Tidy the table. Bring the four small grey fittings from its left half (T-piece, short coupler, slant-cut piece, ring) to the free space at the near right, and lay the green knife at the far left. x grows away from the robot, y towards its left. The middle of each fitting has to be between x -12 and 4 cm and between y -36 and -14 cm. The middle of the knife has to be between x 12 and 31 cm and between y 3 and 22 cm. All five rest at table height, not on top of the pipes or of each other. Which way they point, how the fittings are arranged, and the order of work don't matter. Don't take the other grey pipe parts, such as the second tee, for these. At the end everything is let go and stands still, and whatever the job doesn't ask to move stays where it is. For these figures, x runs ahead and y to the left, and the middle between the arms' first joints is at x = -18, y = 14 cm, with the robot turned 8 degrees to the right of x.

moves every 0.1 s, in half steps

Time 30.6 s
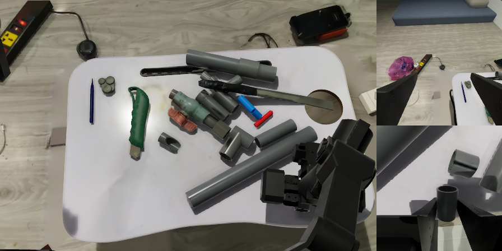C570 R553705285498600496599501486027 L408636335502560580600499498087

hold
hold
R501498502502500499520
R501498502502500499520
R501498502500500500519
R500498500
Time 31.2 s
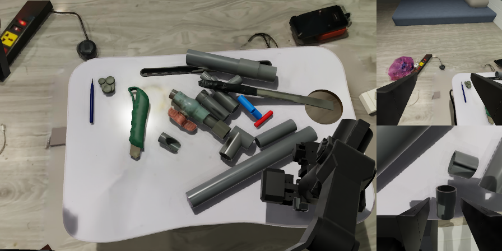C570 R553705285498600496599501486047 L408636335502560580600499498087

R500472500
R500446500
R475424512502490499500
R450418524502480499500
R415442541500464500500
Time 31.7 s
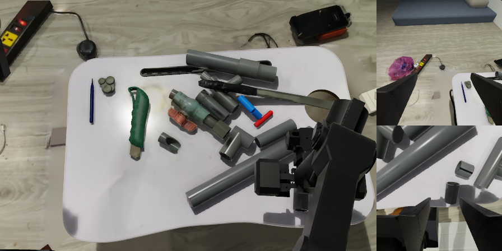C570 R546691289499600496600501496047 L408636335502560580600499498087

R394470552500452500500
R385490556500442500500
R383496557500440500500
R383500557500436500500
R383500557500436500500
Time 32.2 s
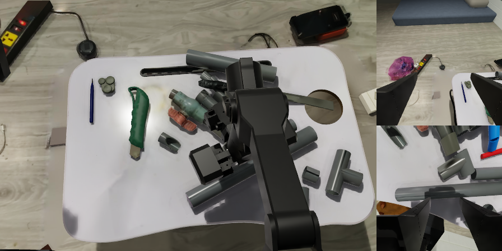C570 R517689302501600496589501545047 L408636335502560580600499498087

R383502557500436500500
R383506557500438500500
R390512553502448499500
R399516549502458499500
R423516538500472500500
